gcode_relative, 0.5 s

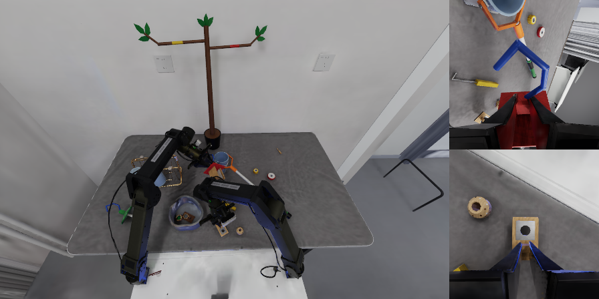R 174 -19 55, -29 -15 -94, -47 88 1, 8. L 402 13 208, -14 -75 -64, 17 -66 73, 16. Camera -125 -22 880, 68 -3 -73, -4 -100 1

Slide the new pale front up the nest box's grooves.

T1 G91 G1 X7.1 Y-3.9 Z49.0 A0.2 B-1.6 C-20.4 S0.0
T2 G91 G1 X0.0 Y0.0 Z0.0 A0.0 B0.0 C0.0 S0.0
